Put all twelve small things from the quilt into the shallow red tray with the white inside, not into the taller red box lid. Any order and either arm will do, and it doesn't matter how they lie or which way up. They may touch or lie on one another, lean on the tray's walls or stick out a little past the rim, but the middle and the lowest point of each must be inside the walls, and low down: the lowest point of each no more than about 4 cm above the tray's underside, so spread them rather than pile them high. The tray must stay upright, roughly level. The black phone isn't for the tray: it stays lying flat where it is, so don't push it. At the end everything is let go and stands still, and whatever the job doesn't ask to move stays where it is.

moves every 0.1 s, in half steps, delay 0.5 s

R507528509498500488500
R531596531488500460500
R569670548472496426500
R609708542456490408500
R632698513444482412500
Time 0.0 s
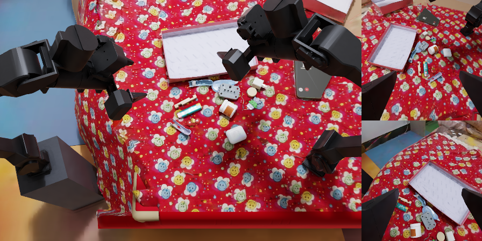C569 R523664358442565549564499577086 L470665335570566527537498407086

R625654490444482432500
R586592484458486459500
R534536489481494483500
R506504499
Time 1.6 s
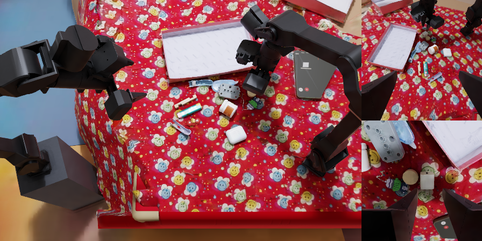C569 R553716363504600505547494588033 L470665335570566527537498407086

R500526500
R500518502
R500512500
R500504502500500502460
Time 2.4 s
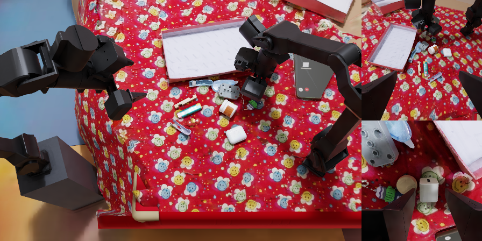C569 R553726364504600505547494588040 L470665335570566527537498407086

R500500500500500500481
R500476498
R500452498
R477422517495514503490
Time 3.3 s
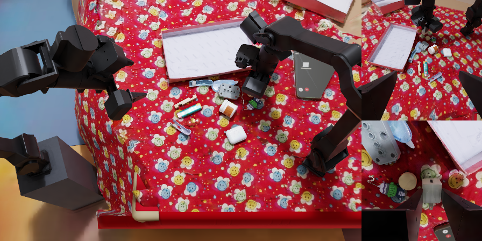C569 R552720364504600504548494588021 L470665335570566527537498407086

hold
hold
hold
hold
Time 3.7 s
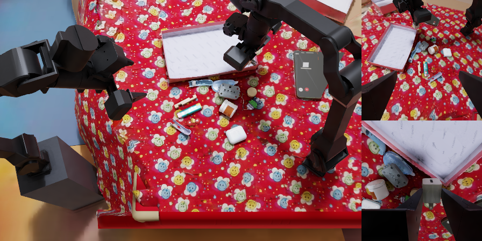C569 R540704373500600500568500573021 L470665335570566527537498407086

R481526519500510500490
R441578549502526502490
R434596554502532502490
R461558528500520502490
R489512508
hold
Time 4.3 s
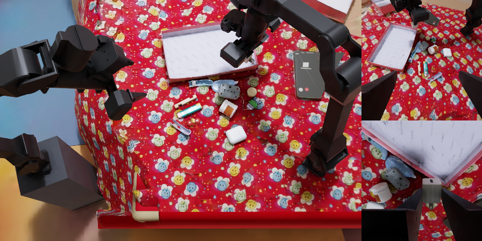C569 R539704374501600499570500572021 L470665335570566527537498407086

hold
hold
hold
R500508502
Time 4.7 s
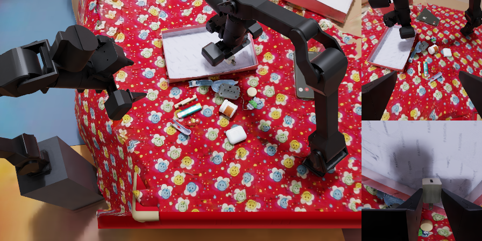C569 R530718381500600500580500560021 L470665335570566527537498407086

R500514502
R498518500
R500520500
R502520500
R500520500
R500516498
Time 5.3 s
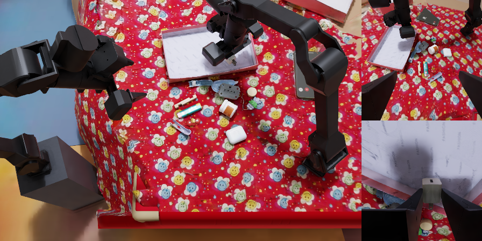C569 R530718382500600500580500559021 L470665335570566527537498407086

R502512498
R502506498500498498515
R500502500500500500515
R500498500500500500514
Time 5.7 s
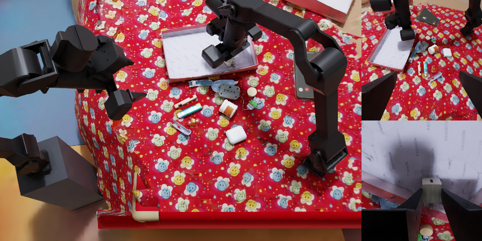C569 R530722382500600500580500559021 L470665335570566527537498407086

R500494498
R502476500
R500458498
R519448473500516498500
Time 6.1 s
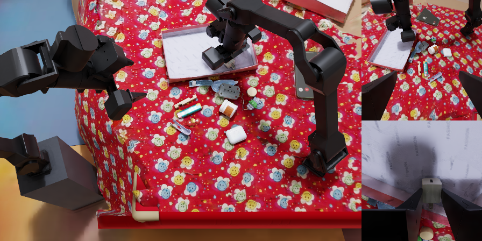C569 R530723381500600500580500560029 L470665335570566527537498407086

R539448450503532496500
R547450439502540498512
R545450436500540498512
R528470462498524500505
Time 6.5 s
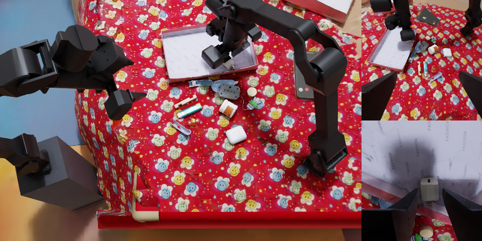C569 R530720382499600500580500560033 L470665335570566527537498407086

R510492487500508500500
hold
hold
hold
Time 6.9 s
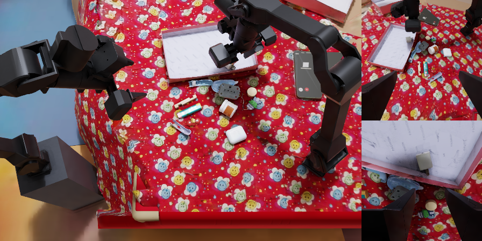C569 R537709372501600501591498542043 L470665335570566527537498407086

hold
R503506494500506500500
R513524484500518500500
R524546467498530502500
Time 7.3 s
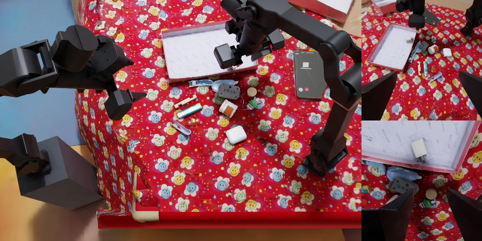C569 R539707369502600501594498535044 L470665335570566527537498407086

R534560455498540502500
R536564451500542502500
R536556453500538500500
R526538468500524500500
R510516486500510500500
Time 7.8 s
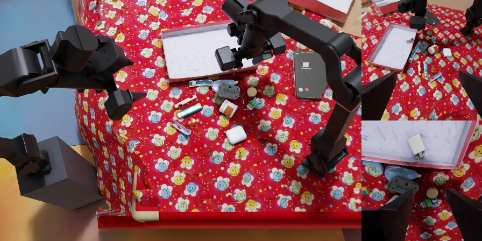C569 R541710367502600501596498528044 L470665335570566527537498407086

hold
hold
hold
hold
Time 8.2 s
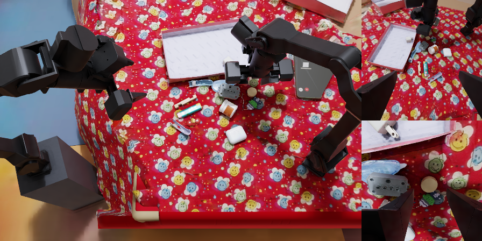C569 R548721358502600500600498501044 L470665335570566527537498407086

R500510502
R499522504
R499526504498500500500
R500528502
R500526500
R500526500498498498500
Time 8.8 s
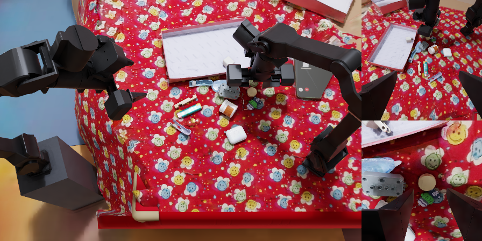C569 R548722357501600500600499499044 L470665335570566527537498407086

R500520500
R500512502
R500506500500500500460
R500502500500500500460
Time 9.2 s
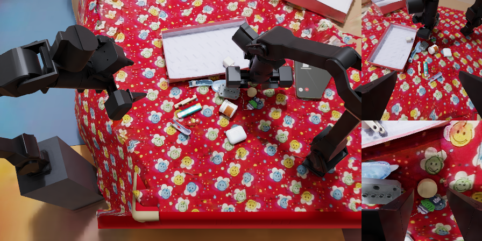C569 R549727358502600500600498499044 L470665335570566527537498407086

R500502498500500500471
R498502498500500500477
R500500500500500500477
R500500498500500500477
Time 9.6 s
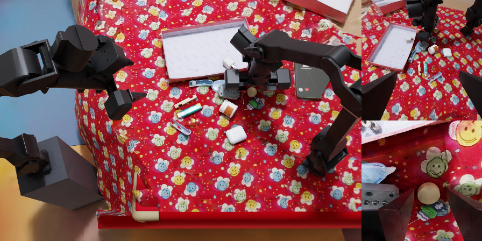C569 R548730358502600499600498499037 L470665335570566527537498407086

R500478498
R500454498
R482432538515500509490
R464424573527500519490
R455422592525484518490
R455422590515466509490
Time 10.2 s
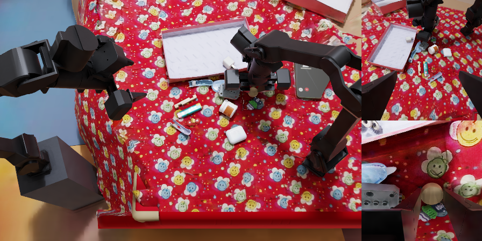C569 R548730358502600499600498499025 L470665335570566527537498407086

R473452554508474503490
R491484517502492502490
hold
hold
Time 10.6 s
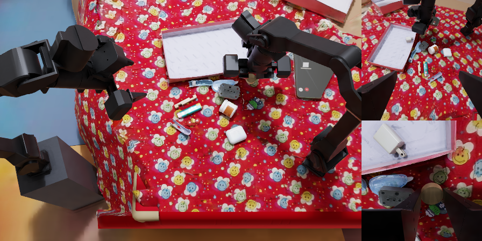C569 R544718366495599510600505500025 L470665335570566527537498407086

hold
hold
R494498509
R483504530500498500490
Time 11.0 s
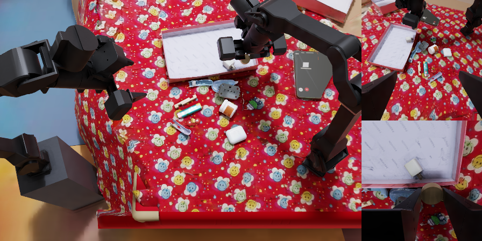C569 R540710375491599513599507514025 L470665335570566527537498407086

R471512554500496498490
R459518576502492498490
R455528590502492498490
R451540591500492500490
R458548586500492500490
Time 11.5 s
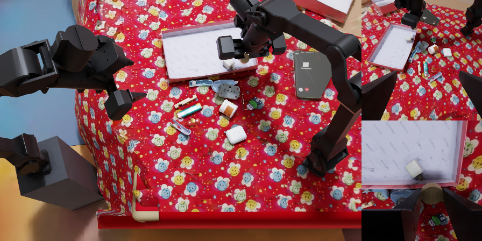C569 R539710376491599513599507514025 L470665335570566527537498407086

R465548575502492498490
R474542559502494498490
R486526536
R493510515
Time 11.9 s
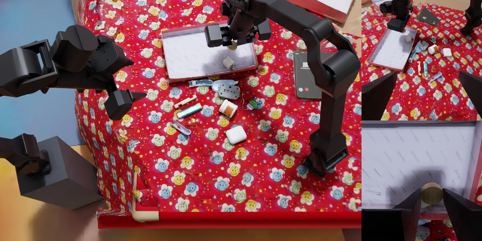C569 R531715392491599513598506519025 L470665335570566527537498407086

R501502504
hold
hold
hold
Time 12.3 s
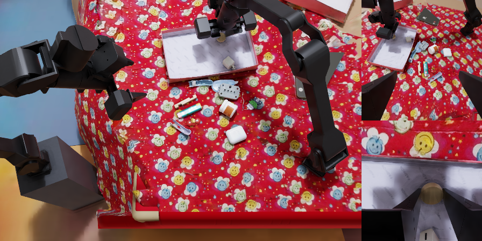C569 R524725405491599513597506523025 L470665335570566527537498407086

R502502500500500500516
R502500500500500500516
R500498500500500500515
R500492502
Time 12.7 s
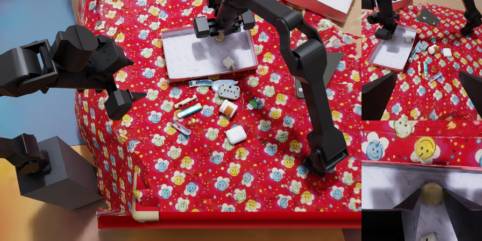C569 R524725406491599513597506523025 L470665335570566527537498407086

R498472500
R498456498
R501442484503484496519
R503442470504468490519
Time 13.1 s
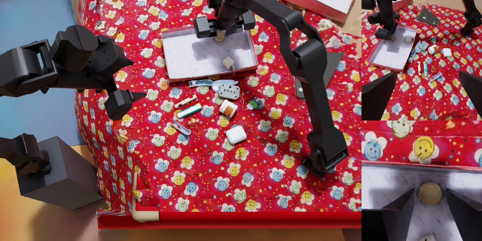C569 R524725406491599513597506523041 L470665335570566527537498407086

R502464478503476492508
R499484494503492496500
hold
hold
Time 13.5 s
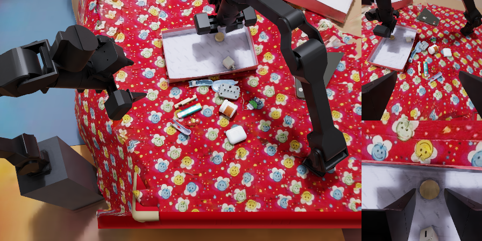C569 R524720406491599513597505524044 L470665335570566527537498407086

hold
hold
hold
hold
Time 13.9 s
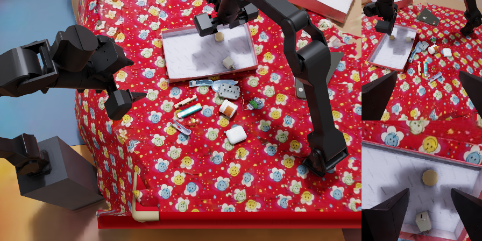C569 R525714402494599513593501536057 L470665335570566527537498407086

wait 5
R497500491500498500500
R492500476498494500500
R484498451496486497500
R480500426495478495500
R481502406495474495500
R484504390495470493500
R493506381495466493500
